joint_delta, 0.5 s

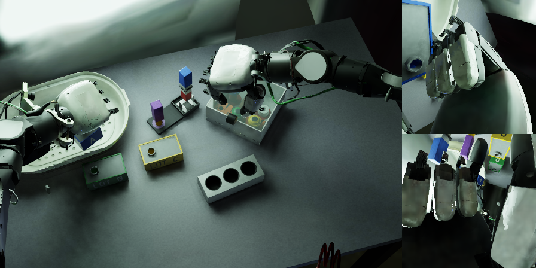R joints -11 -66 73 -138 15 63, 496 -99 124, -31 38 -87, -76 -64 -1, 33, tips 41 102 69, 45 44 74, 24 75 5, 38 73 -10, 51 70 -25. L joints 25 -69 102 93 -46 15, 577 219 102, -1 -1 -100, 39 -92 1, 51, tips 33 -107 77, 36 -30 80, 22 -73 12, 37 -72 -1, 51 -71 -14. Camera -18 164 1008, 46 -17 -87, -35 -94 0

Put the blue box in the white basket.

R500500500500500500506t500499500i500501500r500500500 L511347686471534498482r500500500
